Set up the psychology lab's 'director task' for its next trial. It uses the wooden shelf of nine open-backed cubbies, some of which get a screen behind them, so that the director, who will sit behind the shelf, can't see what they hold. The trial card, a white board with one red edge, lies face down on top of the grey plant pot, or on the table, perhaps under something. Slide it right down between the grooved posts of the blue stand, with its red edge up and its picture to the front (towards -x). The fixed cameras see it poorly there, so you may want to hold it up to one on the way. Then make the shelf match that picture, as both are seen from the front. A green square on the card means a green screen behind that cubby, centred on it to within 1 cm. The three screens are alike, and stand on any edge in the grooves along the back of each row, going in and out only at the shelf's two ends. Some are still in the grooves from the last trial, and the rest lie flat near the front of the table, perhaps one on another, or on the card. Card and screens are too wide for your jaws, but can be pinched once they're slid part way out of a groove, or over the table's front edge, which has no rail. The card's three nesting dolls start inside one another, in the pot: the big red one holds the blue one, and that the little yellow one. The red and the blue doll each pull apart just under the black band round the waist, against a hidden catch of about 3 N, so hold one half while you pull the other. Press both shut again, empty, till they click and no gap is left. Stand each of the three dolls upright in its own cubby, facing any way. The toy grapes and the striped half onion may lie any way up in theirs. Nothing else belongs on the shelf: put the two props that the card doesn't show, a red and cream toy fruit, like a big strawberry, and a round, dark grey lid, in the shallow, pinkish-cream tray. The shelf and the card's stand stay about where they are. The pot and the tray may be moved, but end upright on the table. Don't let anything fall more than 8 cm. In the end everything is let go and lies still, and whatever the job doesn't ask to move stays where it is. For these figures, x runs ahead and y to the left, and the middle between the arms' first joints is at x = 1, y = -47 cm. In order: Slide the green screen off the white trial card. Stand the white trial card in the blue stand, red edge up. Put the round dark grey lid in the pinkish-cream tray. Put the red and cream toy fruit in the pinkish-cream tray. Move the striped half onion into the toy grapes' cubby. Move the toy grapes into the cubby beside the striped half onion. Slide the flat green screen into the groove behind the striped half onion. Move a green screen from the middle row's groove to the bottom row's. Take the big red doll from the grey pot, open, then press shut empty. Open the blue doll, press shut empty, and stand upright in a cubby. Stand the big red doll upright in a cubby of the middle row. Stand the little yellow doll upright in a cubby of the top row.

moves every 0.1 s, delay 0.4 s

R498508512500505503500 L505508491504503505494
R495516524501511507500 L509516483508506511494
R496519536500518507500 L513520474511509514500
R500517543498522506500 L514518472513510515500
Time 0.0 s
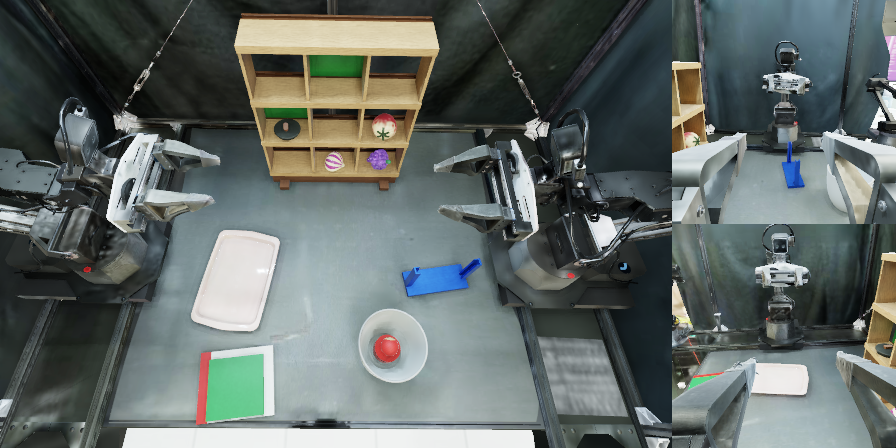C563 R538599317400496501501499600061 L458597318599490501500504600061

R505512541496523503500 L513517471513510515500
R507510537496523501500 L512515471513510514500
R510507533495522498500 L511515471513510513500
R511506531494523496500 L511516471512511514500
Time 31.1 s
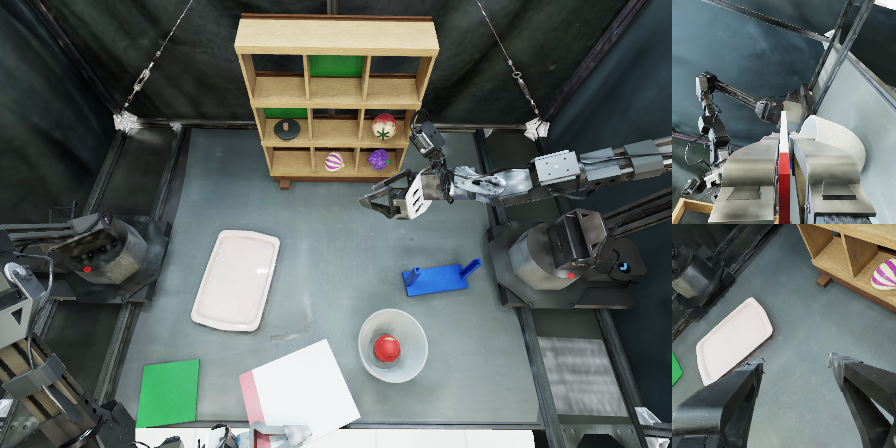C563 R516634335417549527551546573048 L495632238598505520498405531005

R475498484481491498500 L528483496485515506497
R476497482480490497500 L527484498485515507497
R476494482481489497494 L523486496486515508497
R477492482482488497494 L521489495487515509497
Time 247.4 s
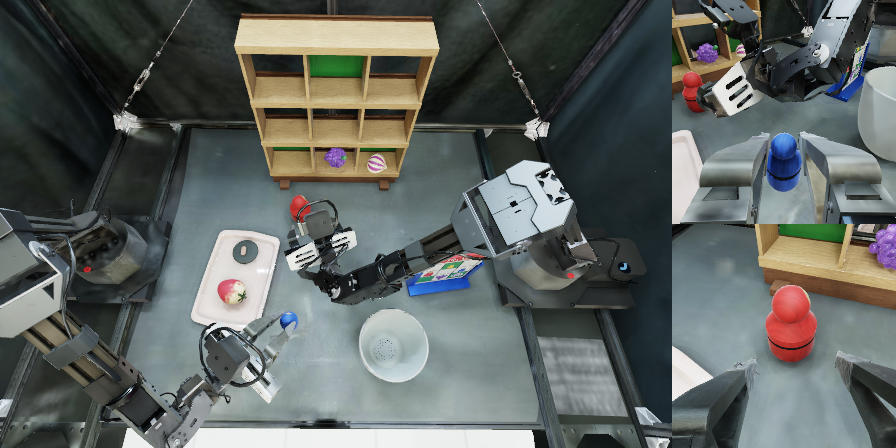C563 R486670339463538584591500540060 L481653281564525572425500566022

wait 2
R497505507
R494509514
R491511520
R489508523
R491503519
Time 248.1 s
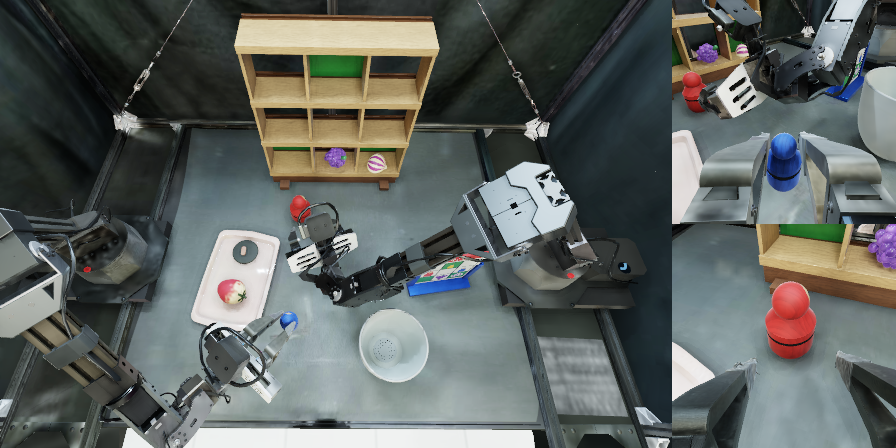C563 R486670339462538584591499541060 L481653281564525572425500566022

R492502516
R491500514
R492499514
R494499513
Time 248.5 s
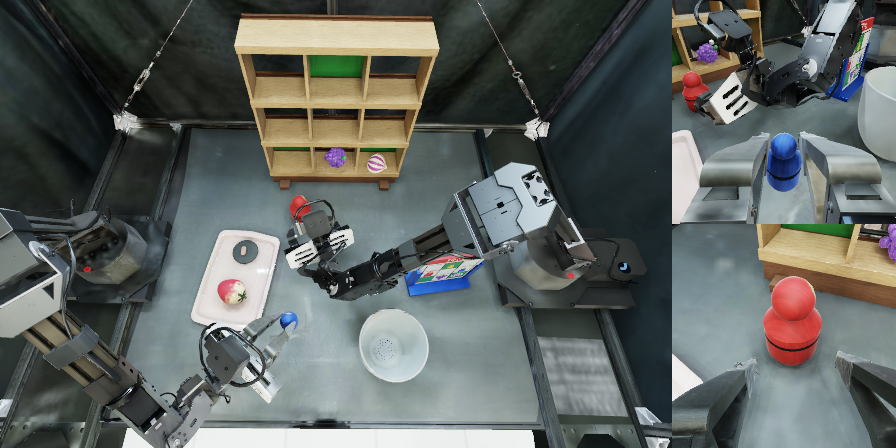C563 R484674343462538584591498542060 L481653281564525572425500566022

R494499511
R493498511
R493498512
R494498513
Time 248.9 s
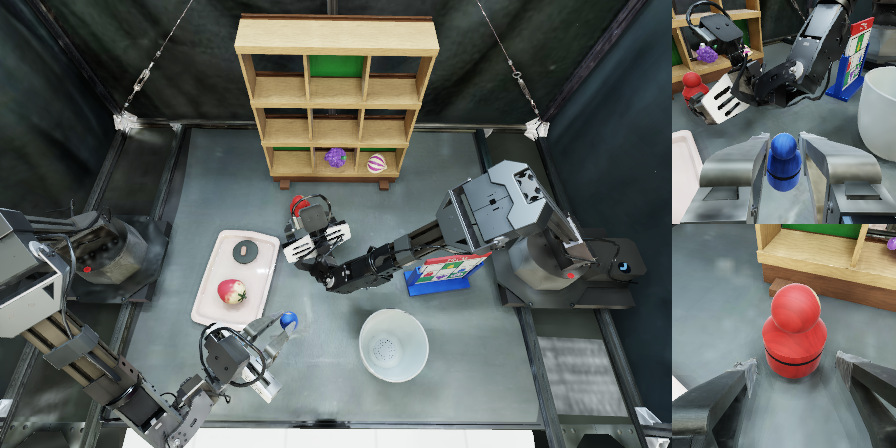C563 R483675346462538584591498542060 L481653281564525572425500566022

R495498511
R496497508
R496496505
R496496504500501501460
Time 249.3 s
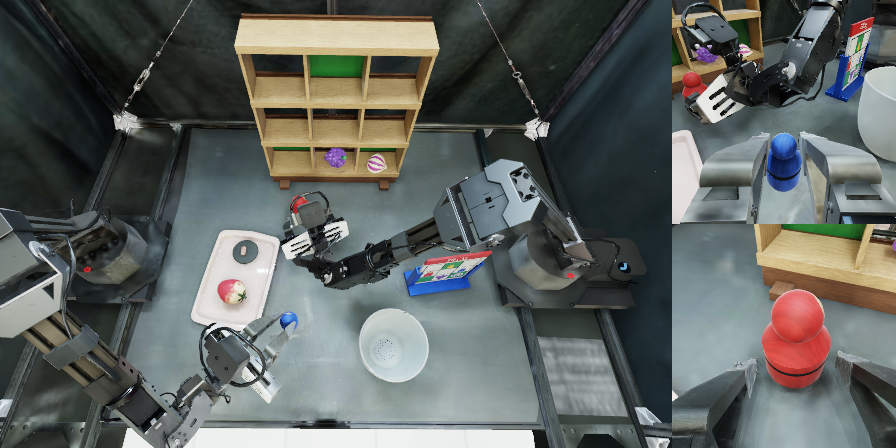C563 R482676349462538584591499542060 L481653281564525572425500566022

R496497504500501501460
R496496504500500501460
R499498505500501501460
R499498503500500501460
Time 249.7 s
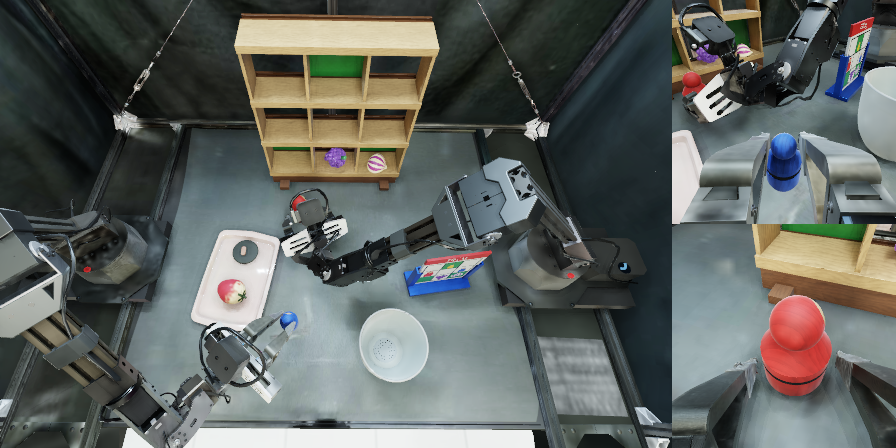C563 R481676350462538584591499542055 L481653281564525572425500566022

R499498502
hold
R499498500
hold
